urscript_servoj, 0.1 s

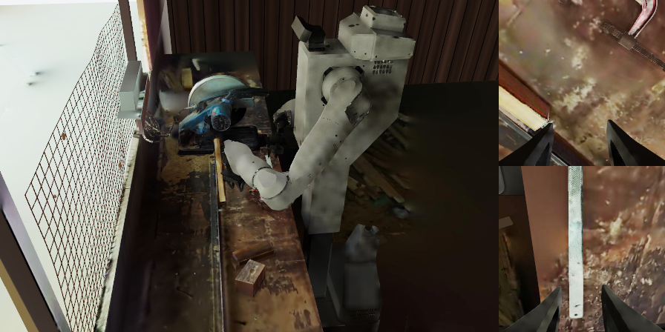R joints 41 -40 10 136 68 -34 77, 202 -250 88, 14 -3 -99, 99 1 14, 33. L joints 54 38 -88 -107 -19 26 76, 401 25 108, -13 -7 -99, -73 68 4, 44. Camera 515 1646 1337, -9 -82 -56, -99 10 0
servoj([0.7190, -0.7020, 0.1687, 2.3806, 1.1838, -0.5962, 1.3452]) # right
rq_move(161) # right
servoj([0.9490, 0.6635, -1.5413, -1.8600, -0.3380, 0.4532, 1.3293]) # left
rq_move(129) # left

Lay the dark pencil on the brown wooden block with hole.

rq_move(158) # right
servoj([0.9435, 0.5703, -1.5490, -1.8257, -0.3613, 0.5559, 1.3332]) # left
rq_move(132) # left
